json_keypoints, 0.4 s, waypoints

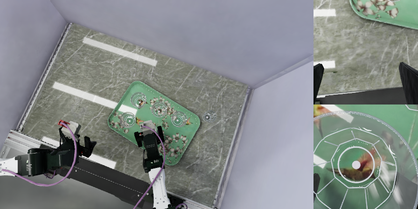R 292 -117 33, 59 40 -70, 57 -82 0, 86. L 169 129 216, 68 -14 -71, 0 -98 20, 86. Camera 281 -163 1121, 16 6 -99, 35 -94 0
{"right": {"points": [220.9, -166.0, 116.6, 261.6, -73.8, 32.6, 321.7, -161.1, 32.8]}, "left": {"points": [86.4, 146.3, 301.3, 168.7, 77.0, 226.1, 168.5, 181.3, 205.0]}}

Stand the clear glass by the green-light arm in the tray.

{"right": {"points": [223.3, -165.2, 125.4, 268.1, -70.1, 46.8, 328.5, -157.8, 47.2]}, "left": {"points": [86.3, 146.3, 301.3, 168.6, 77.1, 226.1, 168.3, 181.4, 205.0]}}
